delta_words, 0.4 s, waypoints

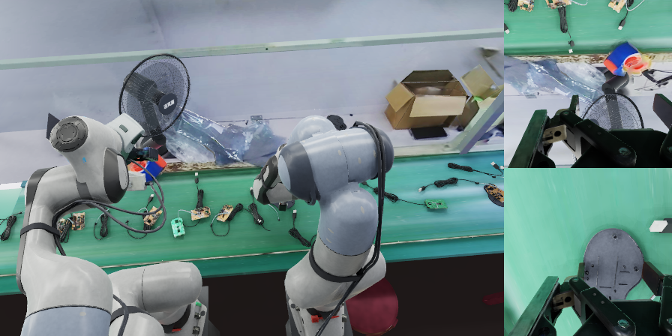R 97 1103 589, 0 100 0, -13 0 -99, 70. L -355 709 523, -4 88 47, -100 -1 -6, 88. Camera 1113, -2 82 56, 100 3 0

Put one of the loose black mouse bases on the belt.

R near 3 tipaway 0 open 18
